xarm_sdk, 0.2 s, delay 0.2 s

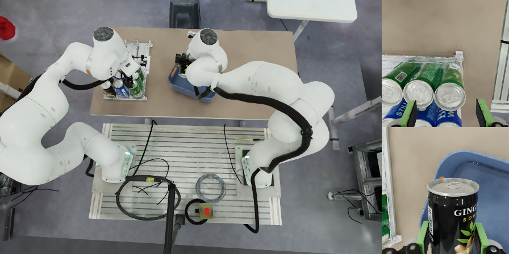R 440 26 160, 22 29 -93, -3 -95 -31, 53. L 337 276 192, 6 -4 -100, -100 -5 -6, 71. Camera -194 -26 1155, 29 1 -96, 3 -100 0
right.set_servo_cartesian([440.3, 25.5, 160.0, -161.8, -11.6, -5.6])
right.set_gripper_position(542)
left.set_servo_cartesian([337.1, 276.1, 192.3, -176.8, -2.6, -87.1])
left.set_gripper_position(728)

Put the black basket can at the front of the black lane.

right.set_servo_cartesian([437.3, 21.0, 167.0, -163.0, -18.5, 3.9])
right.set_gripper_position(136)
left.set_servo_cartesian([368.5, 236.7, 197.3, -188.1, -6.9, -81.0])
left.set_gripper_position(722)
